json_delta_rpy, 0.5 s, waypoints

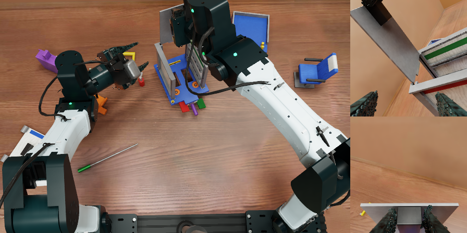R 478 21 321, 82 35 -45, 37 -93 -4, 22. L 416 125 235, 60 -79 -13, -68 -42 -59, 49. Camera 18 46 899, 33 -1 -95, -3 -100 0

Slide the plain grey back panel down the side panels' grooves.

{"right": {"position": {"x": 0.0, "y": 0.0, "z": -5.4}, "rotation": {"roll": 0.1, "pitch": 0.0, "yaw": 0.1}, "grip": 0.11}, "left": {"rotation": {"roll": 0.1, "pitch": 0.0, "yaw": 0.0}}}
